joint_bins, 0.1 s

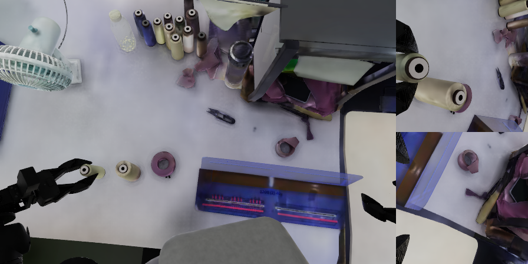R joints 28 -26 -45 -145 31 70 97, 267 -443 191, 50 23 -83, 41 -91 0, 92. L joints 42 24 44 -121 8 14 -77, 261 369 116, 49 -63 -61, -79 -61 0, 36. Camera 182 38 980, 25 2 -97, 8 -100 0

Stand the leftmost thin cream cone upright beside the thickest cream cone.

128 128 128 128 128 128 128 255 130 128 129 127 128 126 127 0
